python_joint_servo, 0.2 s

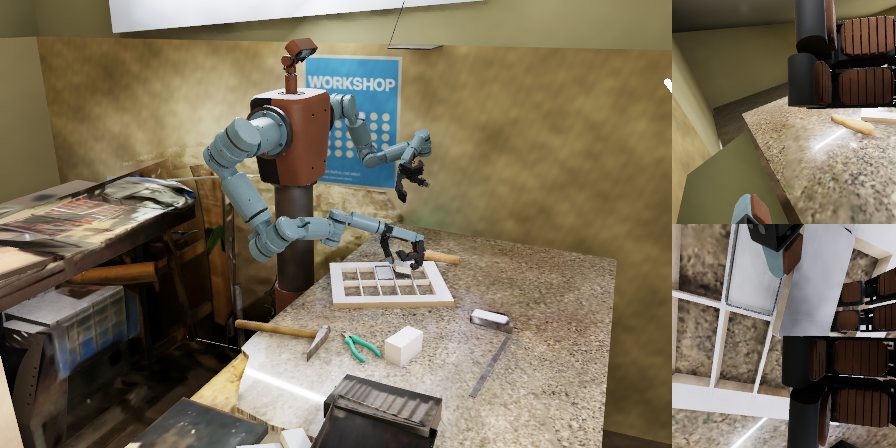R joints 131 -84 -2 75 -34 -44 -106, 419 -71 54, -13 -28 -95, -97 -14 18, 47, tips -72 -71 110, -84 -132 118, -58 -138 114, -14 -82 62, 5 -92 53. L joints -93 -51 -125 80 -103 -132 -16, 355 425 181, 93 1 -37, 0 -100 -3, 147, tips -81 47 121, -118 210 87, -92 222 82, -12 82 61, 8 92 53. Torso joints 380. Base. Camera 892 -1796 843, -35 87 -34, 93 38 0
right.servo_j([2.294, -1.467, -0.029, 1.313, -0.597, -0.763, -1.844])
right.gripper.move(0.047)
right.move_thumb(-0.072, -0.071, 0.110)
right.move_index(-0.084, -0.132, 0.118)
right.move_middle(-0.058, -0.138, 0.114)
right.move_ring(-0.014, -0.082, 0.062)
right.move_little(0.005, -0.092, 0.053)
left.servo_j([-1.631, -0.887, -2.186, 1.394, -1.801, -2.301, -0.286])
left.gripper.move(0.147)
left.move_thumb(-0.081, 0.047, 0.121)
left.move_index(-0.118, 0.210, 0.087)
left.move_middle(-0.092, 0.222, 0.082)
left.move_ring(-0.012, 0.082, 0.061)
left.move_little(0.008, 0.092, 0.053)
torso.move(0.380)
base.move(0.000, 0.000, 0.000)

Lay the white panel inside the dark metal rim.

right.servo_j([2.292, -1.469, -0.029, 1.301, -0.606, -0.757, -1.835])
right.gripper.move(0.043)
base.move(0.000, 0.000, -0.001)
